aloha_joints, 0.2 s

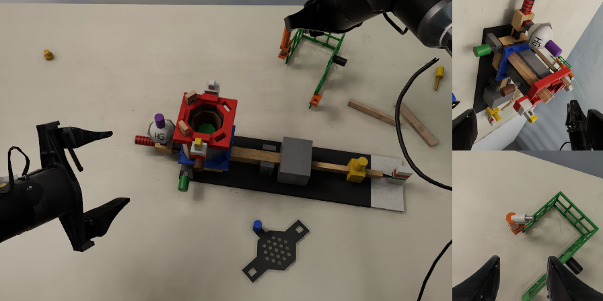R joints 16 112 -96 3 46 -3, 492 -143 190, 51 18 -84, 30 -95 -2, 40. L joints 2 51 -22 -67 42 -42, 224 174 190, 60 -56 -57, 76 19 61, 90. Camera -4 23 705, 44 -2 -90, -1 -100 1
[0.043, 0.889, -0.392, -1.167, 0.734, -0.725, 0.90, 0.285, 1.959, -1.675, 0.053, 0.797, -0.047, 0.40]

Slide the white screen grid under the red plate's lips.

[0.043, 0.889, -0.392, -1.167, 0.734, -0.725, 0.90, 0.113, 2.022, -1.719, 0.135, 0.746, -0.186, 0.40]
